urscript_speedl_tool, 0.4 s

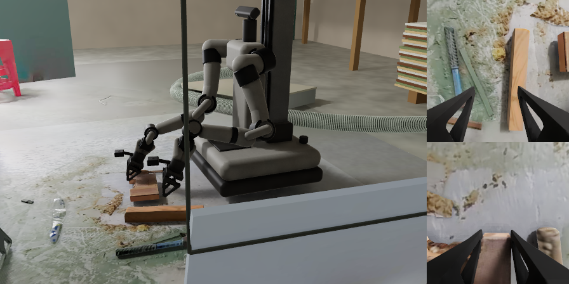R -393 837 1822, -46 88 -8, -20 -1 98, 43. L -181 720 1448, -43 90 -6, -12 1 99, 67. Base. Camera 882, 0 34 94, 100 0 0

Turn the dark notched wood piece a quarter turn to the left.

speedl(in_tool([0.006, -0.001, -0.002, 0.00, 0.01, 0.00]), a=5) # right
rq_move(255) # right
speedl(in_tool([0.000, 0.000, 0.000, 0.00, 0.00, 0.00]), a=5) # left
rq_move(62) # left
set_base([0.000, 0.000, 0.000])
